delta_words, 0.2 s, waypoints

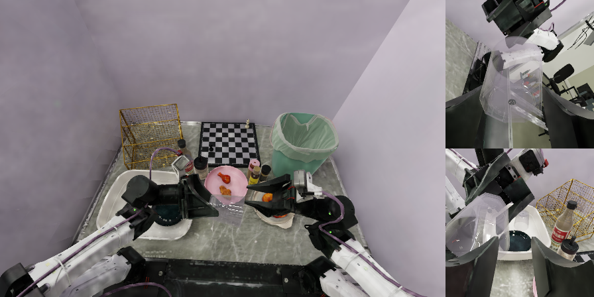R 92 483 235, -95 -24 19, 21 -10 97, 40. L -7 504 210, 99 -15 -1, -13 -77 -62, 69. Camera 809, 2 77 63, 100 -3 0

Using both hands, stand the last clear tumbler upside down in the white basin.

R right 44 down 7 away 4 tipnear 2 cw 13 tipright 1 open 1 L left 59 down 19 away 15 tipaway 4 ccw 8 tipleft 11 close 41
